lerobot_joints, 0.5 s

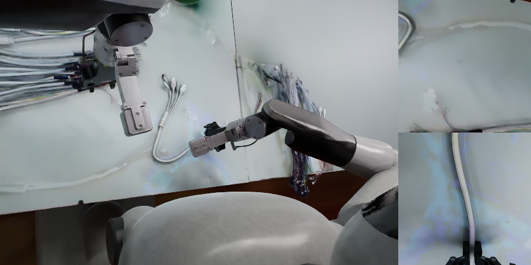R joints 72 71 -110 -126 -2 39 54, 230 -234 18, -3 4 -100, 95 32 -1, 6. L joints -110 29 126 -103 -12 -12 -60, 342 98 132, -10 -6 -99, -26 96 -4, 38. Camera 149 200 701, 13 -51 -85, -7 -86 51
{"right_j1.pos": 72.5, "right_j2.pos": 71.1, "right_j3.pos": -109.9, "right_j4.pos": -126.2, "right_j5.pos": -2.2, "right_j6.pos": 38.7, "right_j7.pos": 54.2, "right_grip.pos": 9, "left_j1.pos": -110.4, "left_j2.pos": 28.9, "left_j3.pos": 126.1, "left_j4.pos": -102.7, "left_j5.pos": -12.1, "left_j6.pos": -11.6, "left_j7.pos": -60.2, "left_grip.pos": 54}

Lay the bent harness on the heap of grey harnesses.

{"right_j1.pos": 82.2, "right_j2.pos": 86.3, "right_j3.pos": -99.0, "right_j4.pos": -129.5, "right_j5.pos": 13.8, "right_j6.pos": 40.5, "right_j7.pos": 62.5, "right_grip.pos": 0, "left_j1.pos": -110.4, "left_j2.pos": 28.9, "left_j3.pos": 126.1, "left_j4.pos": -102.7, "left_j5.pos": -12.1, "left_j6.pos": -11.6, "left_j7.pos": -60.2, "left_grip.pos": 55}
